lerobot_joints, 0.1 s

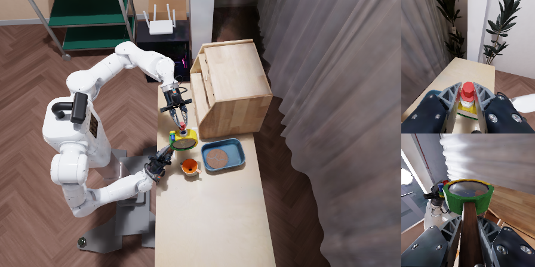R joints -105 -75 67 -90 82 -7 58, 371 -25 211, 64 47 61, 67 4 -74, 24. L joints 10 -40 -29 -103 -73 52 -32, 448 -14 428, 24 -82 -52, -95 -30 3, 21. Camera 472 -586 1431, 5 46 -89, 100 -9 1
{"right_j1.pos": -104.7, "right_j2.pos": -75.0, "right_j3.pos": 66.7, "right_j4.pos": -90.1, "right_j5.pos": 82.4, "right_j6.pos": -7.1, "right_j7.pos": 57.8, "right_grip.pos": 28, "left_j1.pos": 9.5, "left_j2.pos": -40.2, "left_j3.pos": -28.8, "left_j4.pos": -103.5, "left_j5.pos": -73.2, "left_j6.pos": 51.5, "left_j7.pos": -31.8, "left_grip.pos": 24}

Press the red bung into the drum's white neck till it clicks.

{"right_j1.pos": -104.7, "right_j2.pos": -75.0, "right_j3.pos": 66.7, "right_j4.pos": -90.1, "right_j5.pos": 82.4, "right_j6.pos": -7.1, "right_j7.pos": 57.8, "right_grip.pos": 0, "left_j1.pos": 9.8, "left_j2.pos": -40.6, "left_j3.pos": -28.2, "left_j4.pos": -103.0, "left_j5.pos": -72.6, "left_j6.pos": 50.8, "left_j7.pos": -31.8, "left_grip.pos": 0}
